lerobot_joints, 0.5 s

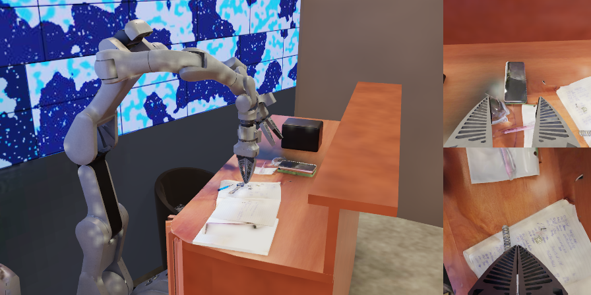R joints 49 12 -125 -65 93 -62 19, 459 69 29, 2 -4 -100, 98 -21 3, 0. L joints 51 73 -2 -124 -117 53 52, 524 310 137, 58 -6 -81, -8 -100 1, 95. Camera 966 -1674 837, -31 89 -34, 94 33 0
{"right_j1.pos": 49.0, "right_j2.pos": 12.3, "right_j3.pos": -125.2, "right_j4.pos": -64.9, "right_j5.pos": 93.2, "right_j6.pos": -61.7, "right_j7.pos": 18.7, "right_grip.pos": 0, "left_j1.pos": 50.6, "left_j2.pos": 73.1, "left_j3.pos": -1.6, "left_j4.pos": -124.1, "left_j5.pos": -117.2, "left_j6.pos": 53.5, "left_j7.pos": 51.5, "left_grip.pos": 79}

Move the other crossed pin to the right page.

{"right_j1.pos": 50.6, "right_j2.pos": 8.8, "right_j3.pos": -122.9, "right_j4.pos": -68.5, "right_j5.pos": 92.6, "right_j6.pos": -63.2, "right_j7.pos": 18.0, "right_grip.pos": 0, "left_j1.pos": 50.6, "left_j2.pos": 73.1, "left_j3.pos": -1.6, "left_j4.pos": -124.1, "left_j5.pos": -117.2, "left_j6.pos": 53.5, "left_j7.pos": 51.5, "left_grip.pos": 80}
